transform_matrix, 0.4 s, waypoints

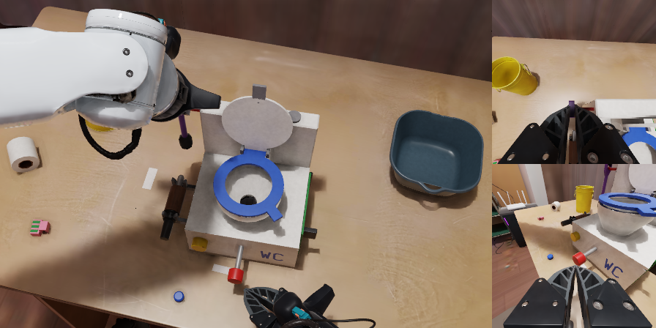R 304 -15 78, 48 72 -50, 83 -56 0, 0. L 513 148 205, 50 4 -86, 7 -100 0, 8. Camera 93 -59 809, 49 12 -86, 24 -97 0
right matrix: 0.279 0.829 0.484 0.304 0.418 -0.559 0.716 -0.015 0.864 0.003 -0.503 0.078; gripper: 0.000
left matrix: 0.861 0.072 0.504 0.513 0.061 -0.997 0.038 0.148 0.506 -0.002 -0.863 0.205; gripper: 0.008

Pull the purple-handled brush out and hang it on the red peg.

right matrix: 0.279 0.829 0.484 0.304 0.418 -0.559 0.716 -0.015 0.864 0.002 -0.503 0.078
left matrix: 0.862 0.073 0.502 0.514 0.063 -0.997 0.037 0.137 0.504 0.000 -0.864 0.203; gripper: 0.000
